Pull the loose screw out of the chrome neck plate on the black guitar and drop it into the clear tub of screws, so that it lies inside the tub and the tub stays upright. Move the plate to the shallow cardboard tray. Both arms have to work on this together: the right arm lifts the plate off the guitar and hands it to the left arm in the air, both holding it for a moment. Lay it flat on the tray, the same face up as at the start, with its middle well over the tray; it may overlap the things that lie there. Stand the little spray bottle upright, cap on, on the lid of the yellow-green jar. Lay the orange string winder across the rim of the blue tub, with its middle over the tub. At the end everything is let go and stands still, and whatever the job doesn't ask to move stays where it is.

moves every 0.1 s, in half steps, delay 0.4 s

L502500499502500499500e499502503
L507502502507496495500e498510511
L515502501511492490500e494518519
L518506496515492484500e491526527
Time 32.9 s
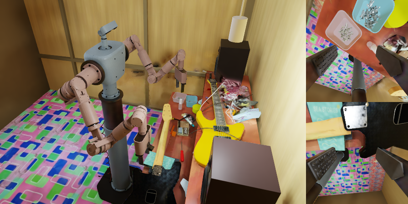C535 R490753469503600497465498406082e439720467 L562755664503600498536498407082e512722658

L518510485516494481500e487530533
L509516473516496481500e485532533
L498522460514498480500e482534537
L486530450510500481500e477534536
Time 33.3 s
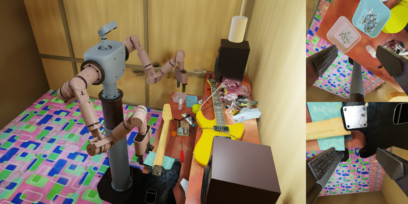C535 R490753469502600497465498406082e439720467 L565755663510599505540501408082e511724660

L472538448507504485500e476532534
L462540450504506488500e476530532
L457540454501506491500e478524527
L461534465500504496500e482518521
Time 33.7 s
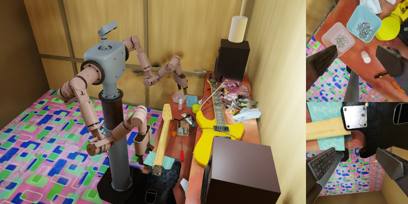C535 R490753469502600497465498406082e439720467 L567757655525596515544502410082e508730667

L472524483e490512512
L489510498e494506507
L495504504
L497504503
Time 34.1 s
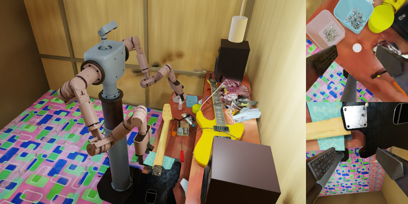C535 R490753469502600497465498406082e439720467 L560765642535592515542499409082e504736672

L497504503
L498502505
L498502505
L497502503
L497502503
L498504505
L498504505
L497502503
L497502503
L498504505
L498504505
L497502503
L497502503
L497502503
L498502505
L498504505
L497504503
L499502503
L498502505
L498502505
L497504503
L497504503
L498502505
L501514508500500500490
L503526509500500500490
L502524510
L502524510501500502483
L504528511501500502483
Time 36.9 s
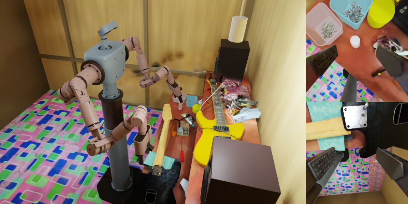C535 R490753469502600497465498406082e439720467 L559767641535592515541499409078e503737673

L505530513503498501495
L505530513
L502520510
L501518508501500502495
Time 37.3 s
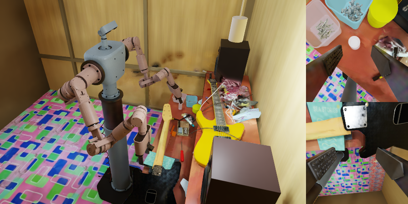C535 R490753469502600497465498406082e439720467 L560771642536592514541499409058e502738676

L505526509501500502495
L503524509
L502522510
L503524509
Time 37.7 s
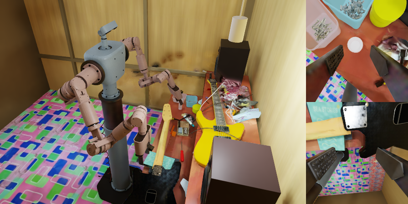C535 R490753469502600497465498406082e439720467 L561776643536592515541499409054e501740678

L503522509
L503518507
L500512506
L498506505
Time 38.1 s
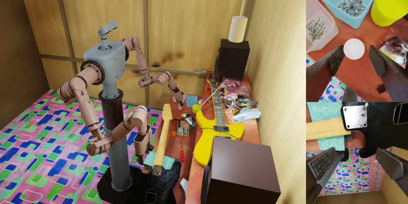C535 R490753469502600497465498406082e439720467 L563780644536592515540500408051e500740680

L496504506500498500471
L498502505500498500471
L498502505501498502493
L498504505
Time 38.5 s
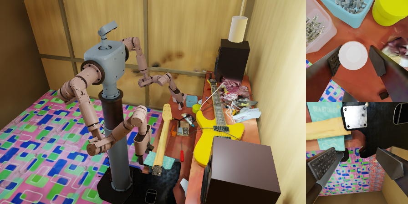C535 R490753469502600497465498406082e439720467 L564782644535592515540500408051e500741681

L497502503
L496502506
L498494505498500501506
L498486505
